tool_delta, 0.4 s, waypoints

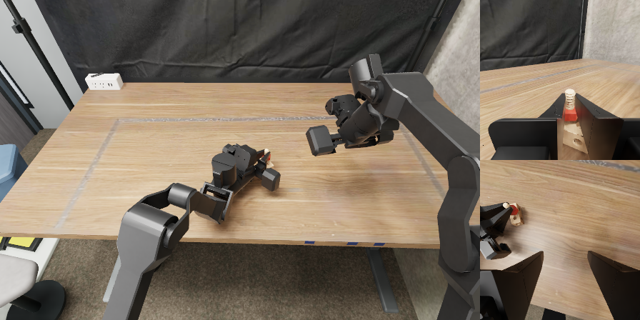R 227 463 460, -10 91 39, 97 1 23, 58. L 62 562 537, 64 5 76, 77 -1 -64, 9. Camera 620, -2 74 67, 100 2 0

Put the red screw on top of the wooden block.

R500500500500500500501 L492500500500500500491
